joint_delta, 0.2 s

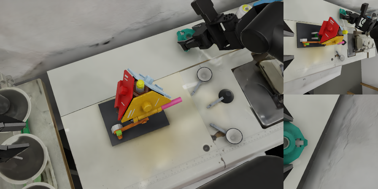R joints -30 -50 37 -90 -53 47 3, 540 -295 35, 57 27 -78, 42 -91 -1, 74. L joints 47 88 58 -130 51 28 -70, 318 222 335, -6 -70 -71, -100 9 0, 34. Camera 148 47 799, 32 -14 -94, -39 -92 0

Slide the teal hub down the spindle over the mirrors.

R484456493423487532529459 L500500500500500500500501
